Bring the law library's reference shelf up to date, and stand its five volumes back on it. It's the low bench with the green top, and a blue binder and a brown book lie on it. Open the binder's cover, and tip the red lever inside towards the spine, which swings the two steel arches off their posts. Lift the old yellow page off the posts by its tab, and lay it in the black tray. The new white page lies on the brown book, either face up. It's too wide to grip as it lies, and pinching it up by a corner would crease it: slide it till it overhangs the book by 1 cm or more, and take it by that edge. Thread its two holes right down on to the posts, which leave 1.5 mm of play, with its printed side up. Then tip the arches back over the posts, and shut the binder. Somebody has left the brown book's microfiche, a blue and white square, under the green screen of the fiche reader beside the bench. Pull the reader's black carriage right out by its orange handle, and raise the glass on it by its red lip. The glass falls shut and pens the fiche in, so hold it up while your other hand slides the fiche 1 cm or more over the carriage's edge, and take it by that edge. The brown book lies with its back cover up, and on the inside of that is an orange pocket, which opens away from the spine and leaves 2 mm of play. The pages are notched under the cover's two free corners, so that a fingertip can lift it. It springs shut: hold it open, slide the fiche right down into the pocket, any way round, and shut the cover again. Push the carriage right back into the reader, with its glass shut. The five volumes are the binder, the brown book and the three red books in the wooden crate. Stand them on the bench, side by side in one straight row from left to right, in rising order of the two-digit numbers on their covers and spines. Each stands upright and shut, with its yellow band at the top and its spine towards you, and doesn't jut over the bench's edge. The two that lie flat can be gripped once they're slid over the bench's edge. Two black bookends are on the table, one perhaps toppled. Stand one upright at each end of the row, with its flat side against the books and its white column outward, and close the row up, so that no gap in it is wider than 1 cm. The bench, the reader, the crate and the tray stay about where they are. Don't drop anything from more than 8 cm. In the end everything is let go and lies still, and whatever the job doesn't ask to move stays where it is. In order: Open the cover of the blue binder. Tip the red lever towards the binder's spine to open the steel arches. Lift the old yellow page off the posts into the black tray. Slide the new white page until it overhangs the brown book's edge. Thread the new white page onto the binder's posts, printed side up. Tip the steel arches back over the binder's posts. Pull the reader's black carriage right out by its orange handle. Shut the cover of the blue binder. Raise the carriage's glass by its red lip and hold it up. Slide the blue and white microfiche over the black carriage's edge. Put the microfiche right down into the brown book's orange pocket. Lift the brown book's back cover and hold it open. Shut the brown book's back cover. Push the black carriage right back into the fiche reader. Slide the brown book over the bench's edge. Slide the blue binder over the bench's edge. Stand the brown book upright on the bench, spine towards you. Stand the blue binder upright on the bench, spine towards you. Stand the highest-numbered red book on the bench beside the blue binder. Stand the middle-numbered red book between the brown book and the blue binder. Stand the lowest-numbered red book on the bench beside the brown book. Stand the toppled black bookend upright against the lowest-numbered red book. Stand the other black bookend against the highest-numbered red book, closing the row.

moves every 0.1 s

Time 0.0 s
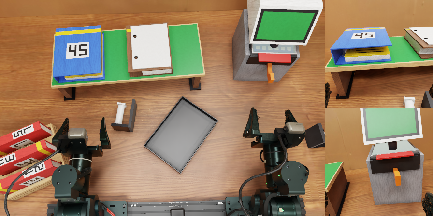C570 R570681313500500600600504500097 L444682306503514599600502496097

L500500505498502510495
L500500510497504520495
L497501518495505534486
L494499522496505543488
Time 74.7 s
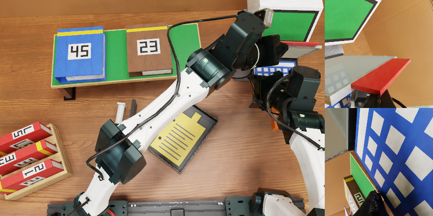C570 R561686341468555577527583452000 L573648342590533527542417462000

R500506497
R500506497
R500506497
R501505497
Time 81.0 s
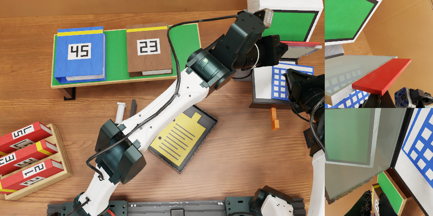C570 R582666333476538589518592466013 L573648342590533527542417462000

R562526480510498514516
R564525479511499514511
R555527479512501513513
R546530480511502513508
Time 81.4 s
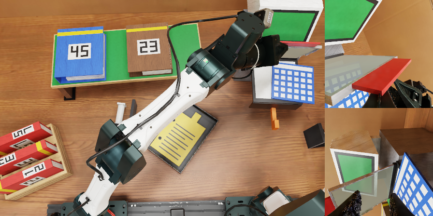C570 R610669328484521596512597481032 L573648342590533527542417462000

R521542484509500515500
R503553489507499518500
R491556491506498518500
R490555491506499518500
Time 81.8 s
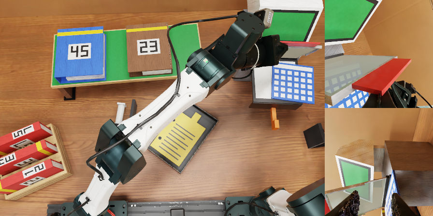C570 R616678326485503599516599500033 L573648342590533527542417462000

R488542496504498515500
R484534502501495515500
R481522505499494513500
R477518506497493512500
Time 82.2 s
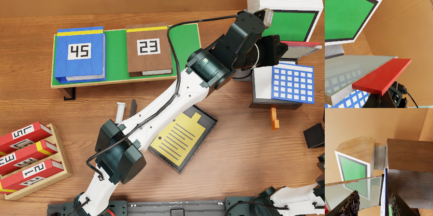C570 R615682327481495598514599508033 L573648342590533527542417462000

R480516503496494511500
R485515500496496509500
R488516498495498509500
R489516498496498508500
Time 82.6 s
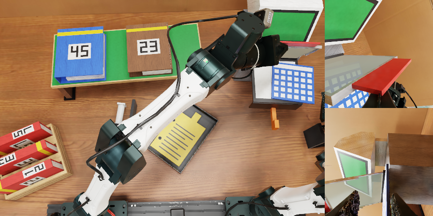C570 R613682328479495598512599508033 L573648342590533527542417463000

R489515498496498507500
R490515498496498507500
R492513499496499506500
R495509499497500505500
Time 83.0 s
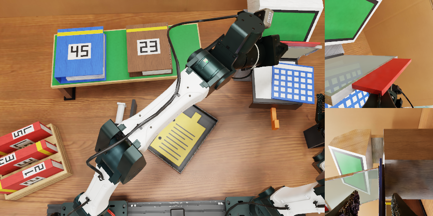C570 R611685327478496597508600506033 L573648342590533527542417463000

R498504500
hold
hold
hold
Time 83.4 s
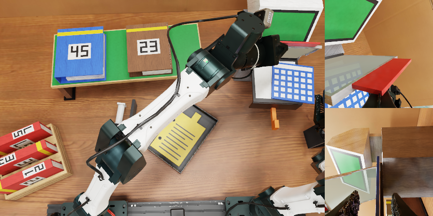C570 R610686327477497597505600505033 L573648342590533527542417463000

R495500503500498500500
R489500505500496500500
R485500508500494500500
R483500508500494500500
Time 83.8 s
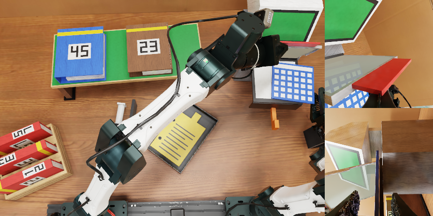C570 R606686329473497596505600505033 L573648342590533527542417463000

R484500508500495500500
R487500507500495500500
R493500503
R498500501
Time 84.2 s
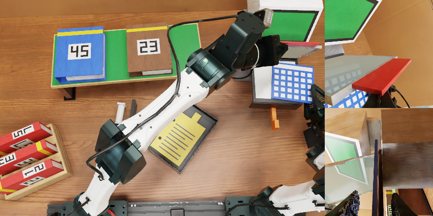C570 R602686331468497595505600505033 L573648342590533527542417463000

hold
hold
R500500501500500500467
R500499501500500500467
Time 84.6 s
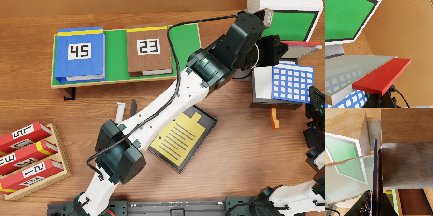C570 R602686331468497595505600505011 L573648342590533527542417463000

R500499501500500499489
hold
hold
hold
hold
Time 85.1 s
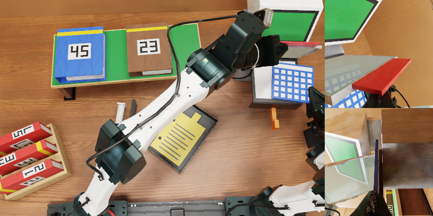C570 R602686331468497595505600505004 L573648342590533527542417463000

hold
R504483495505500494497
R508467490508500490497
R510460486510501487497
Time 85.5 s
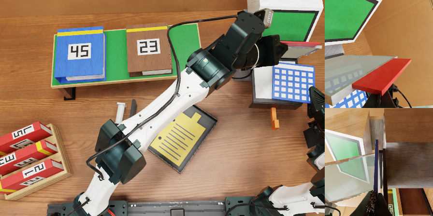C570 R602683330468496595508599507004 L573648342590533527542417463000

R511456483511501484497
R526464483507505488497
R541469483503509491497
R553473483500512493497
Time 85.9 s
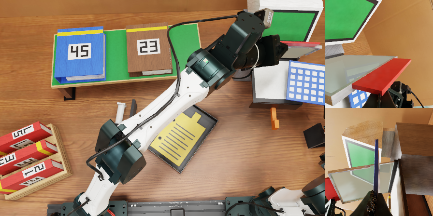C570 R611676325474495596513599508004 L573648342590533527542417463000

R556471482500513491497
R551476485500511491497
R545481487500509492497
R528488492501505493497
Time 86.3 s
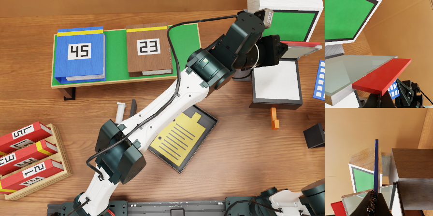C570 R626673322485500599512599502004 L573648342590533527542417463000

R516494495501502494497
R509497497501501496497
R508495497501501496497
R508493497501501496497
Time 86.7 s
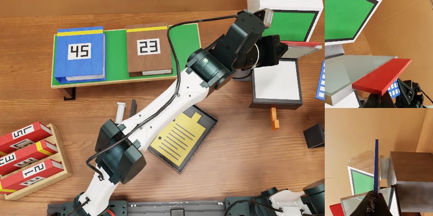C570 R628673321487500599514599502004 L573648342590533527542417463000

R507493497501501496497
R508491497502501496497
R508490497502501495497
R506492497502500497497
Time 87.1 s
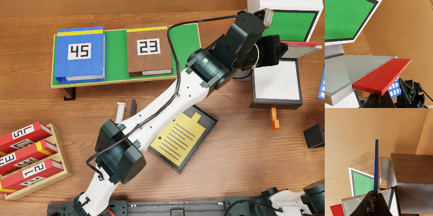C570 R629672321487500599516599502004 L573648342590533527542417463000

R503496498
hold
hold
hold
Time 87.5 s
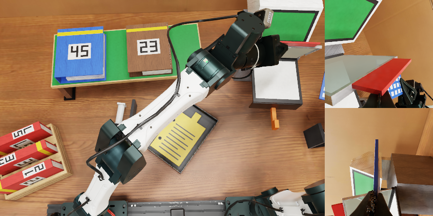C570 R630672320487499599518598503004 L573648342590533527542417463000

hold
hold
hold
L498493488499494495500
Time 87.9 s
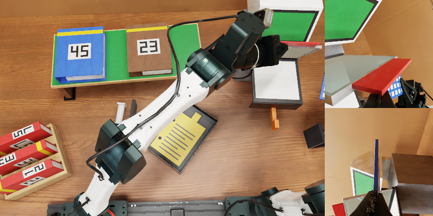C570 R630672320487499599517599503004 L573649342590532528541417462000

L496486477497489491500
L493494466492486489500
L495494457491486486500
L494507459488486485500
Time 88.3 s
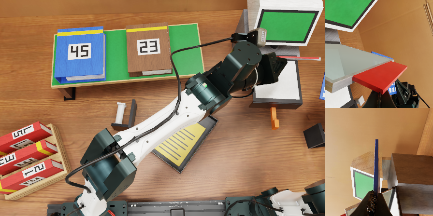C570 R630672320487499599517599503004 L573652332590524536536411471000

L494521464486486485500
L494531470485486485500
L495535473484486486500
L497543477484487487500
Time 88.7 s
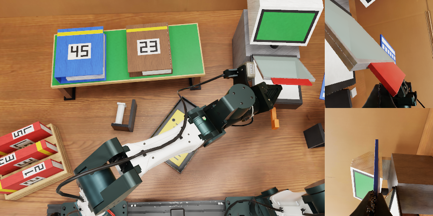C570 R630672320487499599517599503004 L572664322589518542526405485000

L499548481485488487500
L500545487487490489500
L501550490488492493500
L500544495490493495500
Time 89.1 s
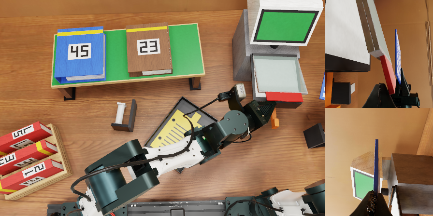C570 R630672320487499599517599503004 L572677316587510548513401497000

L500534497493494495500
L492516494496495494500
L484503489497496493500
L456500490498492495500
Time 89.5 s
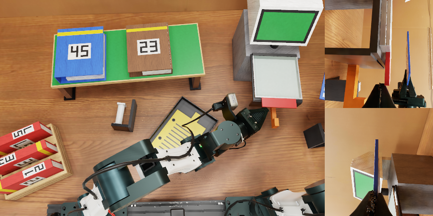C570 R630672320487499599517599503004 L567688314585508552508400504000

L432494492499488496500
L420487501500482496500
L418485515500476496500
L418491524499472497500
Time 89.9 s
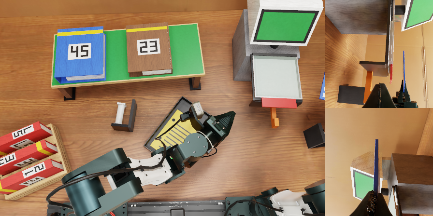C570 R630672320487499599517599503004 L542688313575508566506400506000

L417495526499471497500
L417497526499471498500
L417499525498471499500
L418499524499471499500
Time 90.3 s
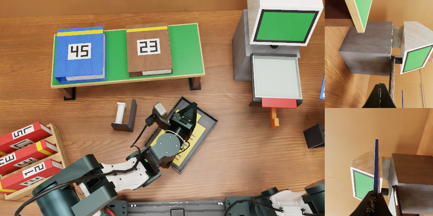C570 R630672320487499599517599503004 L516689320552510585504401509000

L418499523499471498500
L418500523499472499500
L419499522500473499500
L424501522500475499500
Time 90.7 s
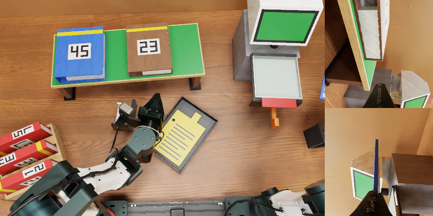C570 R630672320487499599517599503004 L489690328523511597502401511000

L429504521499477500500
L457501528500486499500
L482496535502493497500
L497502529500498499500
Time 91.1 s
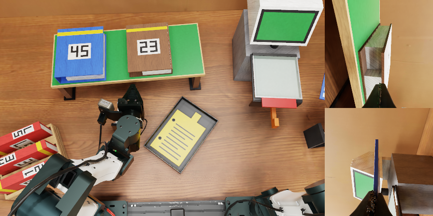C570 R630672320487499599517599503004 L473692337505512599500401512000

L501508520498501500500
L501506510
L503501507
L505495506
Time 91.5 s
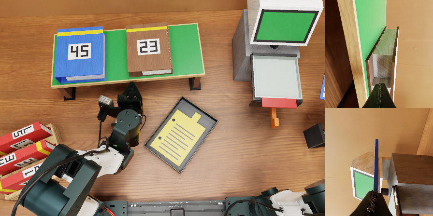C570 R630672320487499599517599503004 L472695339505515599501401515000

L505494506
L505494506
L504496504
L502498502
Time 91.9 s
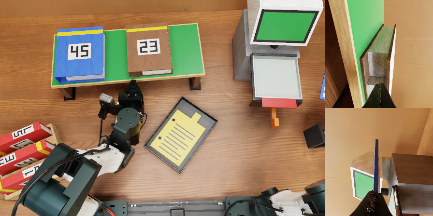C570 R630672320487499599517599503004 L473694340506514599500401514000

hold
hold
hold
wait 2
L501503507
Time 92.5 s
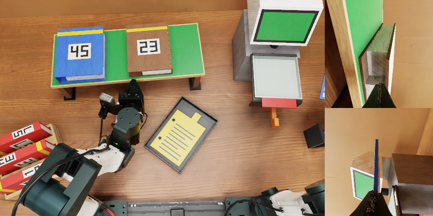C570 R630672320487499599517599503004 L474694341506514599500401514000

L503505513500501501500
R482493500500499497497 L502506520
R465487500501497495497 L500504522500500501500
R443479498501496493497 L499501518
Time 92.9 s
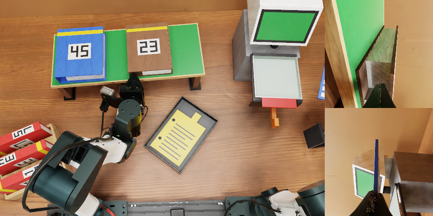C570 R628670320487499599517598503004 L474695347505514599500401514000

R428478497500494494497 L499501513
R426480497499495495497 L500501506
R429482497499497494497 L501501503
R437480500499500493497 L504484498502500500500
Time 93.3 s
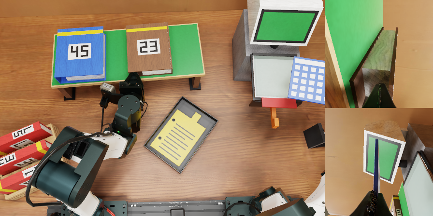C570 R600659319478501598520598504004 L473695350505514599500401514000

R445477503499504493497 L505468496503500500500
R449478516500503494497 L508456496504501499500
R451477527500502494497 L510446497506502498500
R451478542500500495497 L522450497505508498500
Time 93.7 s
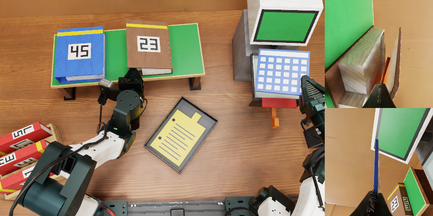C570 R581653323472503596524597504004 L474688350506516599500401516000

R451481550499499497497 L532453495504515498500
R450480553499499497497 L532455497506519498500
R450482554499499498497 L529456498508522498500
R450478551500500497497 L527462498508523499500
